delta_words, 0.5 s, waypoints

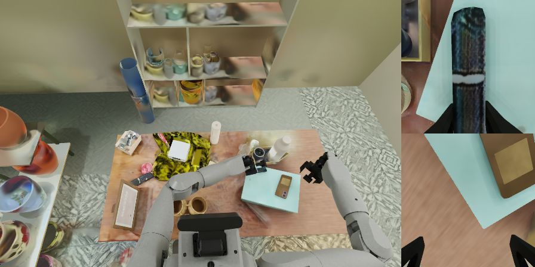R 671 1230 403, -9 98 -15, -66 5 75, 88. L 361 1331 477, 41 91 5, 10 1 -99, 31. Camera 1452, 1 87 50, 100 -1 0

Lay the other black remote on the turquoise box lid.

R right 0 tipaway 0 open 1 L right 2 near 3 tipnear 1 tipright 1 open 20
